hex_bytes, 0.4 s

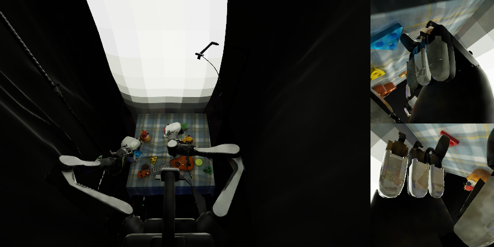R -41 1050 579, -27 96 5, -1 5 -100, 55, tips 40 115 72, 44 38 85, 26 79 3, 39 82 -12, 57 74 -22. L -280 1109 508, 35 93 -7, 21 -1 98, 48, tips 22 -109 82, 23 -40 88, 19 -76 14, 35 -76 4, 52 -75 -7. Camera 1122, 2 83 55, 100 -2 0

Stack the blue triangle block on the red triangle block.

9519C67567D786B6DE5AD8008008008008008008008008008008008008008008007FE80C7FB7E480180DBDF80581A7FC8027E97FA800800800800800800800800800
